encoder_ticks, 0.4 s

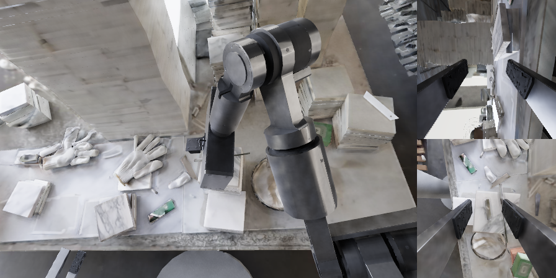R joints 146 -98 -110 -78 34 126 -55, 422 -67 182, -5 26 -96, 99 10 -3, 47. L joints -24 -92 125 -106 -13 -47 131, 178 264 75, 99 -9 -7, -7 0 -100, 59. Camera 248 -172 696, 41 20 -89, 16 -98 -15
3704,928,797,1160,2437,3479,1424,47,1770,996,3465,844,1900,1512,3536,59

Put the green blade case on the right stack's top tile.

3681,845,688,1249,2468,3367,1348,53,1770,996,3465,844,1900,1512,3536,60
